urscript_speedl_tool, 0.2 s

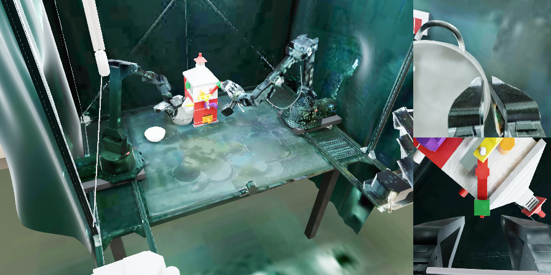R 89 697 1265, -54 17 82, -61 -76 -24, 41. L -170 891 1292, 23 96 -14, -79 10 -61, 4. Camera 936, 0 62 78, 100 0 0

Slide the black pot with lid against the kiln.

speedl(in_tool([0.000, 0.000, 0.000, 0.00, 0.00, 0.00]), a=5) # right
rq_move(62) # right
speedl(in_tool([0.003, -0.010, 0.003, 0.00, 0.00, 0.00]), a=5) # left
rq_move(252) # left
